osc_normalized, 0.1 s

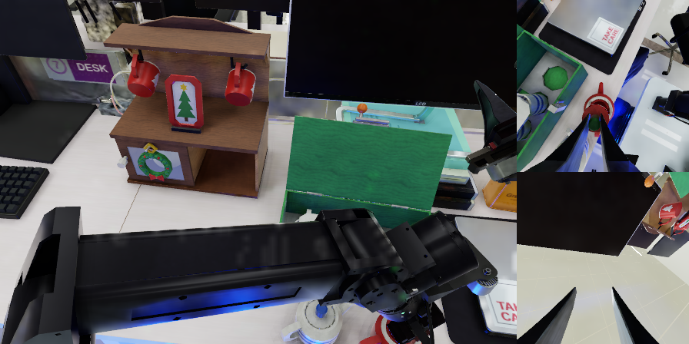R 370 -241 386, 88 43 19, -33 86 -38, 46. L 204 -188 119, 20 -47 -86, -89 -44 3, 16. Camera -17 -6 607, 68 8 -72, 12 -99 0

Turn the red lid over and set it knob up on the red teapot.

[0.000, 0.000, 0.000, 0.000, 0.000, 0.000, -0.08, -0.002, -0.011, -0.014, 0.013, 0.003, -0.005, 0.97]
